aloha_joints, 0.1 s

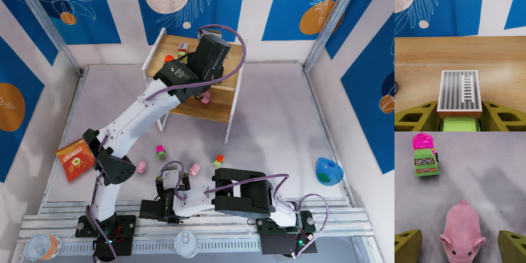R joints 86 125 72 -23 59 72, 170 85 22, 86 6 -50, 9 -100 3, 64. L joints -50 120 139 -52 -35 -19, 419 -50 365, 87 -15 -47, -20 -98 -5, 31. Camera -110 -11 850, 50 0 -87, -2 -100 -1
[-0.878, 2.091, 2.419, -0.913, -0.615, -0.326, 0.34, 1.494, 2.190, 1.259, -0.405, 1.037, 1.264, 0.69]

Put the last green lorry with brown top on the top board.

[-0.868, 2.097, 2.416, -0.866, -0.575, -0.322, 0.28, 1.480, 2.196, 1.239, -0.354, 1.029, 1.242, 0.69]
